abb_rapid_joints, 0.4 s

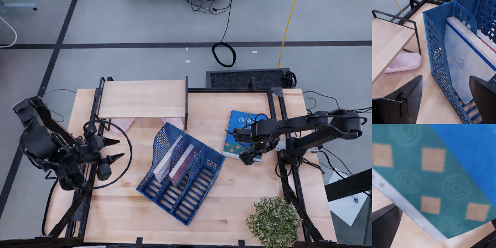R joints -9 75 32 -55 -8 47, -3 -317 34, -15 -11 -98, 56 -83 1, 79. L joints -46 70 80 -82 -51 -65, -67 217 323, 38 -72 -59, -89 -46 -2, 43. Camera -310 -36 1041, 42 4 -91, 2 -100 -3
T_ROB_R: MoveAbsJ [-8.6,75.1,32.2,-55.2,-7.7,47.1], vmax, fine, tool0;
T_ROB_R: g_MoveTo 79.3;
T_ROB_L: MoveAbsJ [-46.4,69.5,79.9,-81.8,-51.3,-65.0], vmax, fine, tool0;
T_ROB_L: g_MoveTo 43.0;

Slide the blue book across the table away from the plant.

T_ROB_R: MoveAbsJ [-9.2,74.9,32.3,-54.5,-6.7,46.7], vmax, fine, tool0;
T_ROB_R: g_MoveTo 78.0;
T_ROB_L: g_MoveTo 44.3;
